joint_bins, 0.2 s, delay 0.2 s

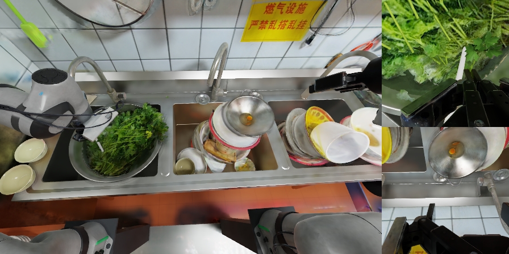R joints -1 -64 -8 -159 -4 127 -5, 353 -404 634, 51 2 -86, -1 100 1, 88. L joints -20 -8 21 -156 27 148 -87, 396 386 327, 1 19 -98, -90 42 7, 5. Camera 74 -3 937, 50 -6 -87, -6 -100 3

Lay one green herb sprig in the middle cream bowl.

128 128 128 128 128 128 128 255 128 128 129 127 129 128 128 14
